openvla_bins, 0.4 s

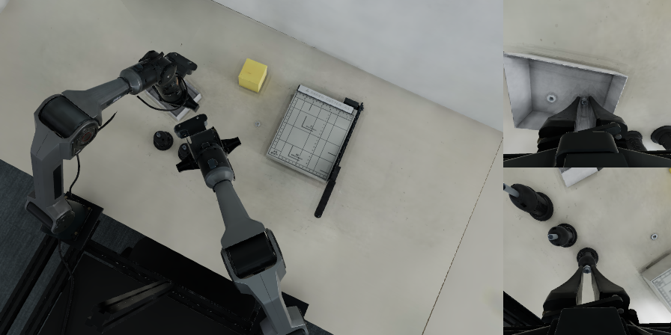R -107 -25 1050, -5 11 99, 91 -41 8, 12. L -210 -186 1144, 1 19 98, 84 54 -11, 12. Camera 1101, 0 -19 -98

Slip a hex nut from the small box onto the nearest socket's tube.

128 128 128 128 128 128 0 128 128 128 128 128 128 0
